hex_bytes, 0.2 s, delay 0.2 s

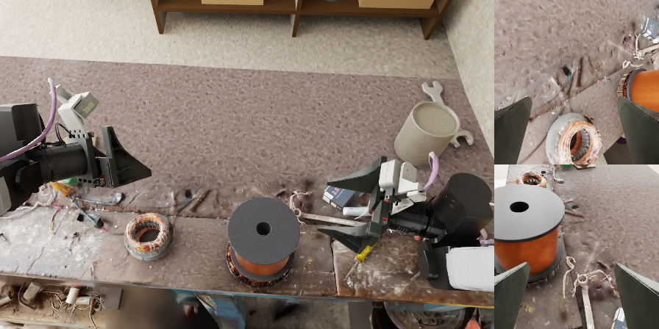R 143 581 294, -96 2 29, 29 -8 95, 87. L -219 581 372, 69 48 55, 72 -56 -41, 87. Camera 715, 0 84 55, 100 0 0

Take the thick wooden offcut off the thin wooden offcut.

8008008008008008000008A870C7FC95A7B8708000
